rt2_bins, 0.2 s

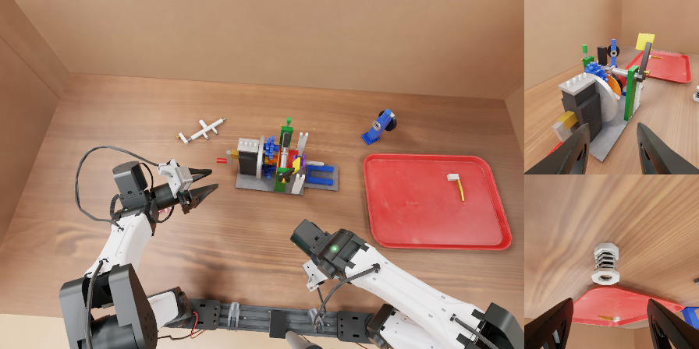R 172 -162 95, 27 -39 -88, 83 56 1, 62. L 310 195 181, 50 -86 -13, -87 -50 2, 41. Camera 36 57 868, 40 1 -92, 7 -100 2

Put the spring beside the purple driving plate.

0 128 128 128 128 128 128 86 128 128 128 128 128 128 145
